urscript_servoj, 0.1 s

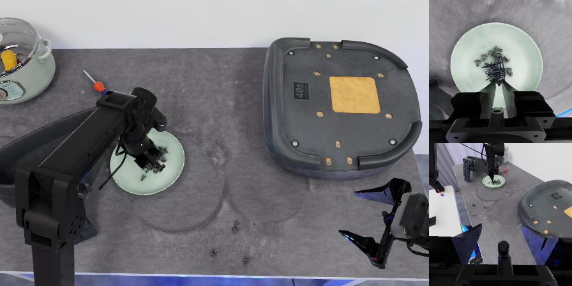R joints -30 70 53 -73 -55 -89, 228 -274 183, 42 71 -57, 86 -50 1, 87. L joints -16 127 105 -68 0 30, 413 191 41, 0 0 -100, -71 -71 0, 13. Camera 11 -17 850, 49 3 -87, 2 -100 -2
servoj([-0.5209, 1.2161, 0.9312, -1.2730, -0.9632, -1.5564]) # right
rq_move(1) # right
servoj([-0.2789, 2.2246, 1.8399, -1.1856, 0.0027, 0.5149]) # left
rq_move(216) # left

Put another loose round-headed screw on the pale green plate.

rq_move(0) # right
servoj([-0.2808, 2.2252, 1.8402, -1.1868, 0.0030, 0.5149]) # left
rq_move(255) # left
